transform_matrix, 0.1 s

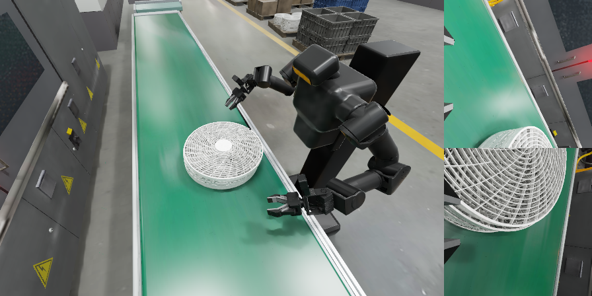R 283 -432 214, 76 20 -62, 27 -96 1, 35. L 347 283 199, 87 -36 -34, -46 -84 -28, 61. Camera 655 615 973, -20 -66 -72, -95 30 0
right matrix: 0.597 0.270 0.756 0.283 0.178 -0.963 0.204 -0.432 0.782 0.013 -0.623 0.214; gripper: 0.035
left matrix: 0.182 -0.457 0.871 0.347 -0.399 -0.843 -0.359 0.283 0.899 -0.282 -0.336 0.199; gripper: 0.061

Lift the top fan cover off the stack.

right matrix: 0.607 0.254 0.753 0.289 0.168 -0.967 0.191 -0.428 0.777 0.011 -0.630 0.211; gripper: 0.034
left matrix: 0.088 -0.491 0.867 0.340 -0.444 -0.798 -0.407 0.273 0.892 -0.349 -0.288 0.190; gripper: 0.060
